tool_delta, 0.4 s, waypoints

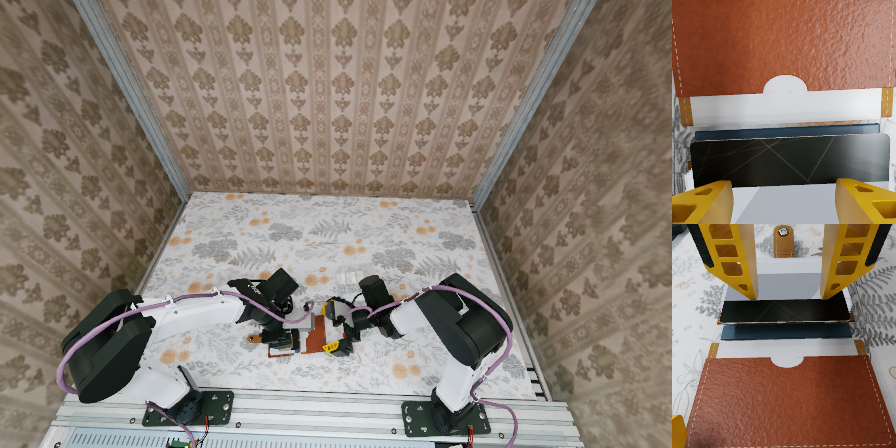R -18 811 310, -90 43 -9, -10 0 100, 92. L -120 807 301, 29 96 3, 8 1 -100, 45. Camera 837, 1 76 65, 100 -1 0

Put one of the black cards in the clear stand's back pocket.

R500500500500500500501 L505502509499498497499
